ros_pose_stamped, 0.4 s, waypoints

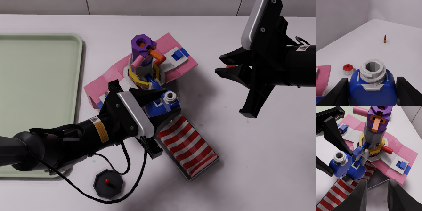R 324 -106 279, 37 68 -64, 92 -35 17, 18. L 304 -8 177, 52 -83 -20, -85 -53 2, 42. Camera -28 -8 864, 43 2 -90, 2 -100 -1
right_pose: {position: {x: 0.3239, y: -0.1055, z: 0.2787}, orientation: {x: -0.724, y: -0.543, z: -0.387, w: 0.176}}
right_gripper: {position: 0.0184}
left_pose: {position: {x: 0.3042, y: -0.0081, z: 0.1774}, orientation: {x: 0.679, y: -0.370, z: 0.551, w: 0.314}}
left_gripper: {position: 0.0417}

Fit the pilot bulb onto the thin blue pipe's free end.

right_pose: {position: {x: 0.3239, y: -0.1055, z: 0.2788}, orientation: {x: -0.723, y: -0.544, z: -0.387, w: 0.176}}
right_gripper: {position: 0.0185}
left_pose: {position: {x: 0.3041, y: -0.0075, z: 0.1710}, orientation: {x: 0.678, y: -0.369, z: 0.552, w: 0.315}}
left_gripper: {position: 0.0313}
